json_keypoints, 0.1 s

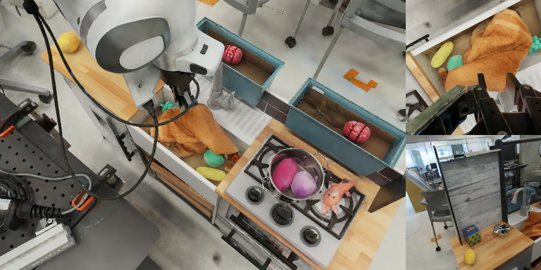R 579 -118 170, 1 -1 -100, 41 91 -1, 31. Camera 323 -401 766, 34 29 -90, 65 -76 0
{"arm": {"points": [577.8, -117.1, 290.3, 568.3, -141.4, 170.5, 588.9, -95.2, 170.1]}}

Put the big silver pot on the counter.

{"arm": {"points": [583.4, -202.3, 302.6, 577.9, -226.4, 182.6, 589.2, -177.8, 182.7]}}
